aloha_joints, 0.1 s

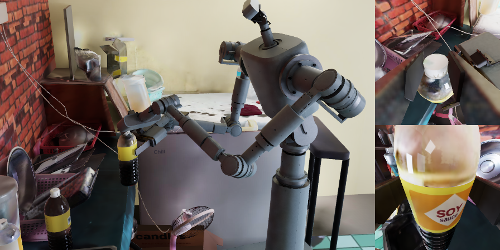R joints 121 -85 -81 -92 70 54 -67, 643 -206 239, 75 63 -21, 64 -77 0, 88. L joints -152 -104 146 -81 -34 55 8, 648 -201 330, 27 -80 -54, -95 -32 0, 33. Base. Head -29 49. Camera 866 1394 930, -27 -90 -34, -96 29 0
[-2.649, -1.817, 2.554, -1.408, -0.589, 0.958, 0.136, 0.37, 2.115, -1.486, -1.411, -1.598, 1.216, 0.939, -1.173, 1.00, 0.000, 0.000, 0.000, -0.506, 0.853]

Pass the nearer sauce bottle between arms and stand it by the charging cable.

[-2.650, -1.825, 2.555, -1.416, -0.581, 0.966, 0.116, 0.20, 2.131, -1.493, -1.417, -1.581, 1.208, 0.933, -1.172, 0.96, 0.000, 0.000, 0.000, -0.505, 0.855]
